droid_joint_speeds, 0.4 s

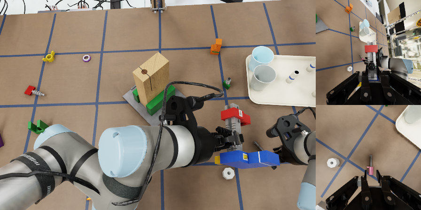R joints 61 -102 153 -146 -82 298, 330 -359 42, 14 9 -99, 55 -84 0, 33. L joints -125 -95 -124 -7 61 -48, 320 -176 263, 22 -75 -63, -7 -65 75, 27. Camera 170 -22 809, 41 3 -91, -2 -100 -4

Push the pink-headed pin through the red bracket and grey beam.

[0.01, 0.10, 0.02, -0.12, 0.00, 0.01, 0.99, 0.00, 0.00, 0.00, 0.00, 0.00, 0.00, 1.00]
